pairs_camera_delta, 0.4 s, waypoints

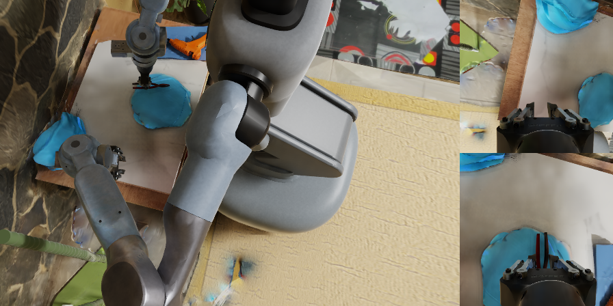R -276 -225 1400, -16 28 95, -2 -96 28, 24. L -303 37 1213, 6 9 99, 4 -100 9, 25. Camera 1690, 0 -28 -96

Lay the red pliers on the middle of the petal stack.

R: position x=+18 y=+36 z=+9 rotation rx=+0.1 ry=-0.4 rz=-2.6 grip=-24 | L: position x=+0 y=+0 z=+0 rotation rx=+0.0 ry=+0.0 rz=+0.0 grip=+1
